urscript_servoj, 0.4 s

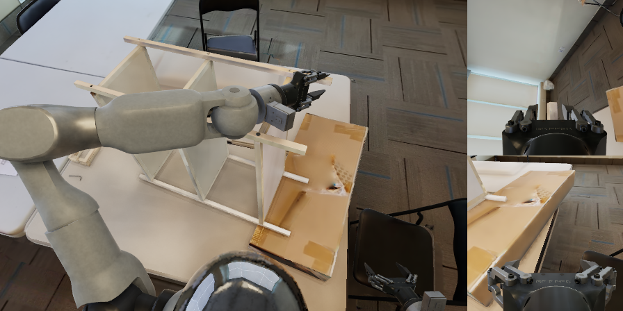R joints -119 60 76 124 31 -34 -38, 319 -415 142, 76 22 -62, 25 -97 -4, 102. L joints 109 56 -91 -106 -56 23 3, 583 -94 603, 73 -64 -25, -34 -3 -94, 42. Camera -2 7 1104, 53 12 -84, 23 -97 1
servoj([-2.0808, 1.0459, 1.3344, 2.1649, 0.5343, -0.5987, -0.6647]) # right
rq_move(0) # right
servoj([1.8939, 0.9692, -1.5932, -1.8579, -0.9774, 0.4003, 0.0470]) # left
rq_move(150) # left

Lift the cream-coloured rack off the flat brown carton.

servoj([-2.2237, 1.1514, 1.2971, 2.2862, 0.5618, -0.5470, -0.5590]) # right
servoj([1.8796, 0.9995, -1.5551, -1.8423, -1.0070, 0.3896, 0.0167]) # left
rq_move(151) # left
